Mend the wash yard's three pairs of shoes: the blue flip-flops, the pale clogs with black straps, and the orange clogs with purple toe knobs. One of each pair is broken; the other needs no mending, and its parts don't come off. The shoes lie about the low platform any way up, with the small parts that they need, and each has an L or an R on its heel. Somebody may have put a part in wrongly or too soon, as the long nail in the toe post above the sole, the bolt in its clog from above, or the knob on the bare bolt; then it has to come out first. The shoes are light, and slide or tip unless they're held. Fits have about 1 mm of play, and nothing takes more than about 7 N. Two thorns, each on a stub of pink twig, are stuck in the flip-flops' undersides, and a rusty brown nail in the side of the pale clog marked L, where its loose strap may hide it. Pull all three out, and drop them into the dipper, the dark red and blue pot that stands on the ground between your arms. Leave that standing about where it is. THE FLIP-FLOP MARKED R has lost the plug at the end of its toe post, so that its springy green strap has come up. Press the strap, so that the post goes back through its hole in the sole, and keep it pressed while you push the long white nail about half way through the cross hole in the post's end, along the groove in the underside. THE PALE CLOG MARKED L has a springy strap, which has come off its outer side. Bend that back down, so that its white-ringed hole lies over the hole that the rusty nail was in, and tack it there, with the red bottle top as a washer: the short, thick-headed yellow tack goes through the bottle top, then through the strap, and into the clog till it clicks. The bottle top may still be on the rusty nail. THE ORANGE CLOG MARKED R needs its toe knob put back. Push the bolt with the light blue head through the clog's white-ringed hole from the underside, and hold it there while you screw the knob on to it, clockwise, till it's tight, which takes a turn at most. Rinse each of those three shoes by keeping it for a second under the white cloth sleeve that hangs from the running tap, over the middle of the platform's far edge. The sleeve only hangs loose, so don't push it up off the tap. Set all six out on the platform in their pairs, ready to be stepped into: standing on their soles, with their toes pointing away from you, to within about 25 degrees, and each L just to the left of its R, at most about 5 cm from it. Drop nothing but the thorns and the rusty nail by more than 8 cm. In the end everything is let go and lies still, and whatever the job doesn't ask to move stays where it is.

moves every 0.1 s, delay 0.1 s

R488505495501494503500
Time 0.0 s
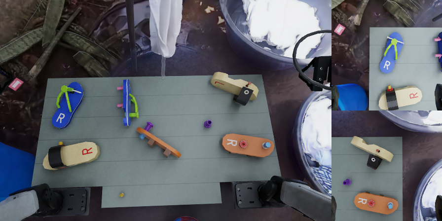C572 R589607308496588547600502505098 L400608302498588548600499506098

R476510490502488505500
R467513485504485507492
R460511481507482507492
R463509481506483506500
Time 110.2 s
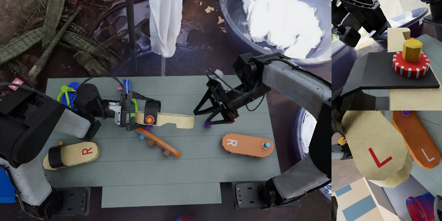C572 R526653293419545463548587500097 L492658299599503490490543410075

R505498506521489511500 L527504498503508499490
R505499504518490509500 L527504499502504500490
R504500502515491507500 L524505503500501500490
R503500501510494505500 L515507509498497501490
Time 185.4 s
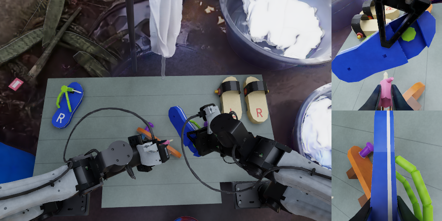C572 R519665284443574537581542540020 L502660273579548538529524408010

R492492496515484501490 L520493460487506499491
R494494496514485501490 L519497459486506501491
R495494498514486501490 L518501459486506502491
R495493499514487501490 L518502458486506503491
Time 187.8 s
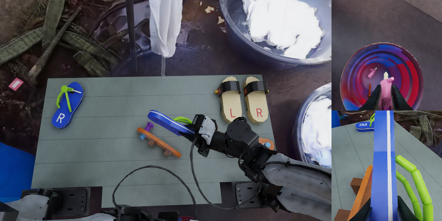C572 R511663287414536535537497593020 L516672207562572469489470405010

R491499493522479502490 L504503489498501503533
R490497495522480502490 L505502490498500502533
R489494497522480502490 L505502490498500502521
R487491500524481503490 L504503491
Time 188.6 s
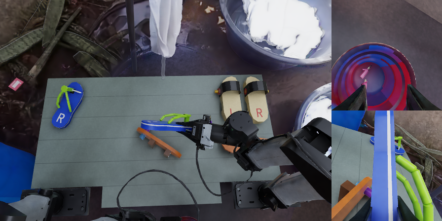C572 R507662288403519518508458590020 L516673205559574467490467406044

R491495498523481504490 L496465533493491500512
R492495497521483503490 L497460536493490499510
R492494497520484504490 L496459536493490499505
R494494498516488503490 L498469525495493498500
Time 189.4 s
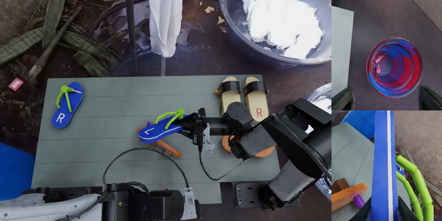C572 R504662288401512499491432573020 L509659224556577471512457411065

R496497501513490502490 L498467527498494497510
R496499501512490502490 L493469530497494499510
R496498503514490502490 L492465536497492499505
R496498502511492502490 L496468527499495496500
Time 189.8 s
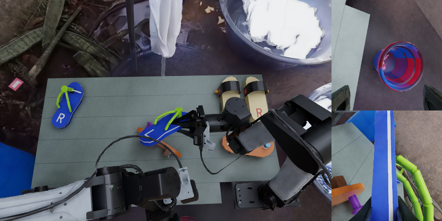C572 R504662289401511493487425565020 L507652234556578472523454414075

R497500500508494501490 L495472528499495498510
R498503500504496500490 L491476533497493502510
R499505501502497499490 L491476540497491502500
R499503502 L493477541497491501510
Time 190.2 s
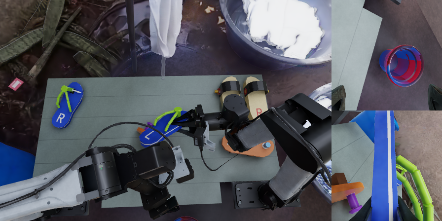C572 R504663289401512491485423562020 L504644244555579475533451419084

R498501502502498501490 L491481540496492503510
R498499502502498501490 L490483541496491503505
R498499501501497501490 L494487531498494501500
R497498501502497501490 L493491531498494501500
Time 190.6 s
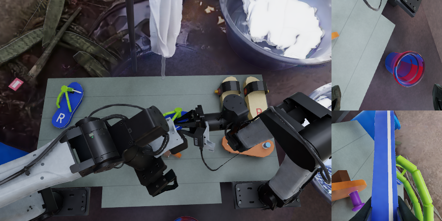C572 R504664289401512491485423562020 L500639256554581477546449427094

R497498501502497501490 L490494535497493503500
R498498501 L487495543496490504500
L491496533498493502500
L491501532498493502500
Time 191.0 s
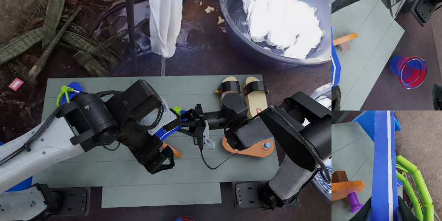C572 R504663289401512489484422560020 L497638267552583479556449435094

L489506534497493503500
L486510541496490504500
L489509531497493503500
L491513522497495503500
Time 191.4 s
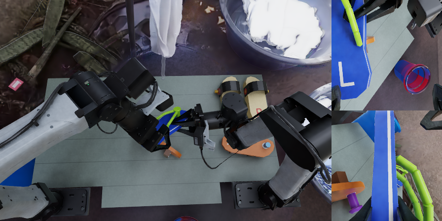C572 R504663289401512488484422560020 L493641278549585480565449444094

L492516517498496503500
L491519517497495503500
L491519515497495503500
L491519513497495503500
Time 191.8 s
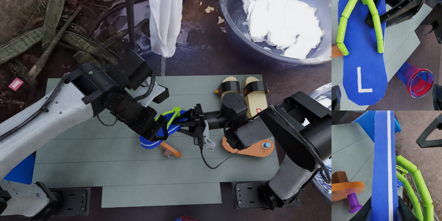C572 R504663289401512488484422560020 L492645282548585480569449449094

L491518510497496504500
L490518507497496504500
L491516506497497504500
L493516504498497503500
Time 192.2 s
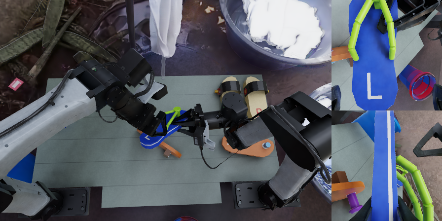C572 R504663289401512488484422560020 L491647284547586480571449451094

L495516503499498502500
L496517502
L495517500
L495515499499498502500
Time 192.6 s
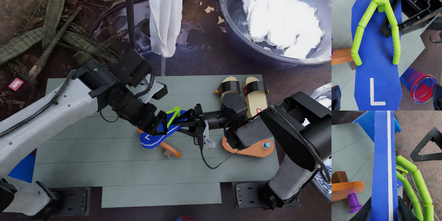C572 R504663289401512488484422560020 L492649285548586481571449451094

L494513499499498503500
L494510499499499503500
L494508500
L494508500
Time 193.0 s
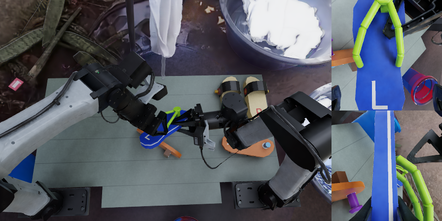C572 R504663289401512488484422560020 L492650285548586481571449452094

L494508500
L494508499
L496506500
L497503501
L499501501
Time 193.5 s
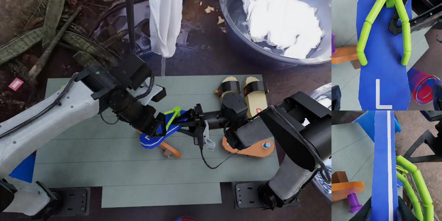C572 R504663289401512488484422560020 L491652285546587480573450452094

hold
hold
L501509499499499501500
L503516498499498501500
L503515497498498502500
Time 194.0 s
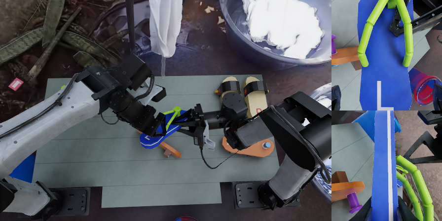C572 R504663289401512488484422560020 L491654285547587481573451452094

L504514495498498502500
L507511496
L508511494
L508510493
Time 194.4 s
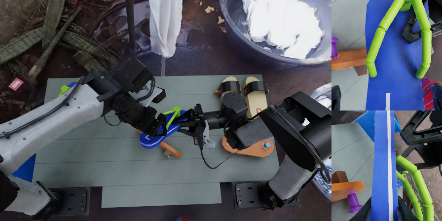C572 R504663289401512488484422560020 L491659286546587482575451455094

L507508492
L508507494500501499500
L509506494
L510506494500502499500
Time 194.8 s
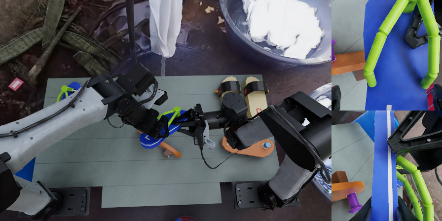C572 R504663289401512488484422560020 L493661285547587483574451455094

L509505493
L507503494
L505501494
L504500494
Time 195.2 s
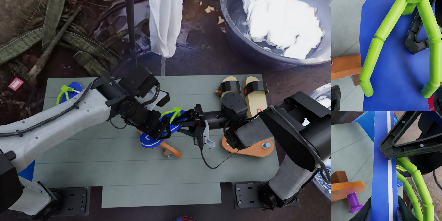C572 R504663289401512488484422560020 L494663285547587482574451454094

L504499494
L504500494
L504499496
L502499498
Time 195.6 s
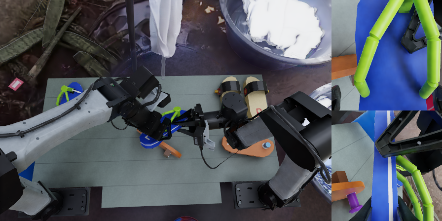C572 R504663289401512488484422560020 L495663284547587482574451454094

hold
L501499499500501499460
L501499499500501499460
L501499499500501499460
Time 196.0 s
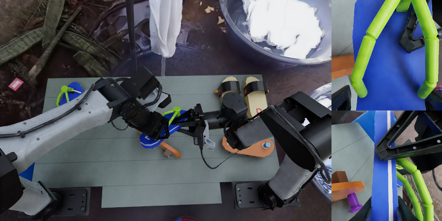C572 R503663289401512489484422560020 L496662284548586481573449454060

L498501501501500501460
L498501501501500501460
L499501501501500501460
hold
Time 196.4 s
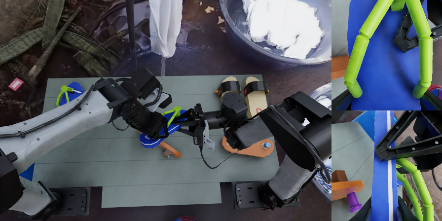C572 R503663289401512489484422560020 L496662284548586481573449454060

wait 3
R500500499500500500529
R500500499499500500529
R500500499499500500522
L501498498
L502497498
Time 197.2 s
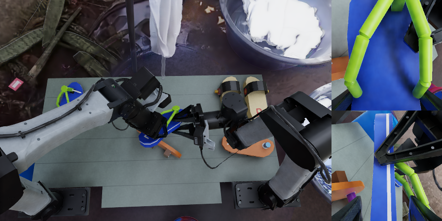C572 R503663289401512489484421560048 L495663284546587483574452453060

L502497498
R501500498500499500500 L502497498
R502499496 L502497498
R510496492502496501500 L502497498
R517493488504494502500 L502498499
R528489495506496503500 L501498500
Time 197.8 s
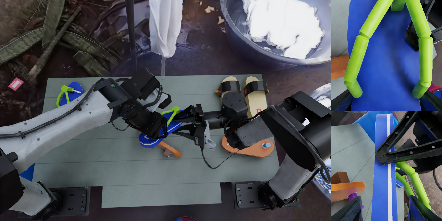C572 R506663288402512487483422561048 L495663284546587482574451453060

R533486502509498503500 L500497502501499499490
R532491505505500502500 L492497506504496501490
R526496503502501501500 L485497510508492503490
R516499498 L472502513511487506490
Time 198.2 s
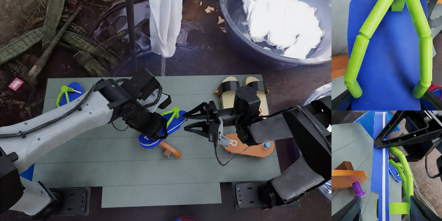C572 R516662292401512489484423562048 L494665283545587482575452454060

R508497496503500501500 L464503516515482507490
R503496495503499501500 L467502515513484506490
R503497495 L463506515513482508490
R503497496 L460509515514481508490
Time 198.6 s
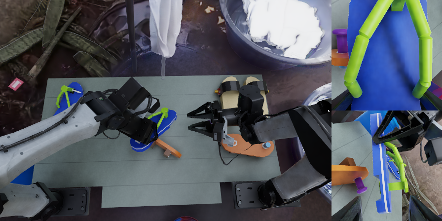C572 R517662292401512489484423562048 L485668283541591496582461458060

R502497496 L462508513513482508490
R502497496 L460508514514481508490
R501499497 L458509515516480508490
L460508514514481507490
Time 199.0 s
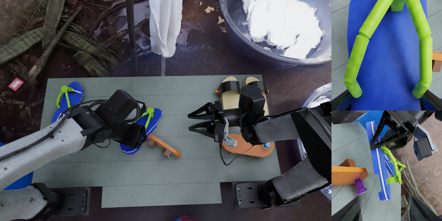C572 R518661291401511489484422561048 L475673282535593510589470465060

L458508515514480508490
L456509515515479509490
L460508514514481508490
L458508514515481508490
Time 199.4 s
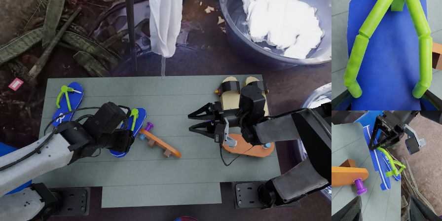C572 R518661291401511489484422561048 L464679282526594523595480475060

L455509515516480509490
L458507513515481508490
L457509512515480509490
L455510512516479509490
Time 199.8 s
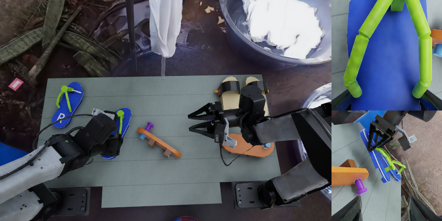C572 R518661291401511489484422561048 L454684282517592535598488485060

L460507511514482508490
L463510509512484508490
L469511508511486507490
L470513505509487507490
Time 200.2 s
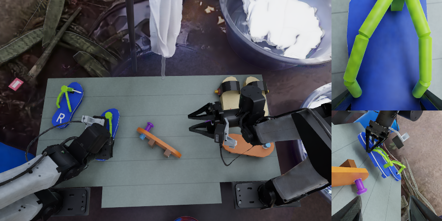C572 R518661291401511489484422561048 L445689282508589544600494494060

L473511504506489507490
L479510505505491506490
L483509507506492505490
L484509507505492504490
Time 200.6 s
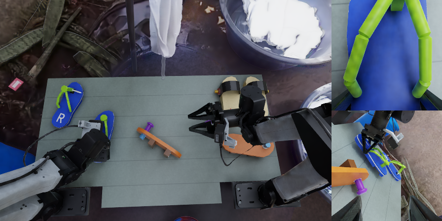C572 R518661291401511489484422561048 L442694281505589546600496497060

L484508505505492504490
L485506506505493504490
L486505506504493504490
L487506507504493504490
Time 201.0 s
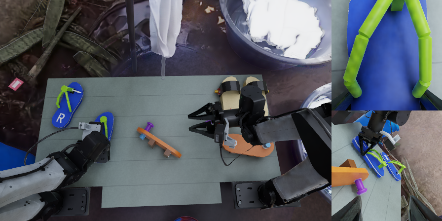C572 R518661291401511489484422561048 L441697280504589546600497498060

L488506507505493504490
L487503507504493504490
L486501504503494504490
L486501503503494504490
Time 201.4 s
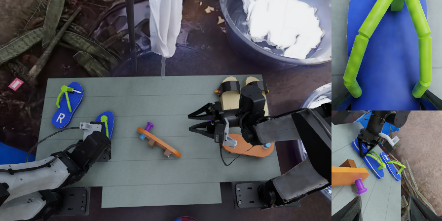C572 R518661291401511489484422561048 L441699281503588548600497499060

L486501503503494504490
L486501503502494504490
L486501502502494504490
L488500502502495503490
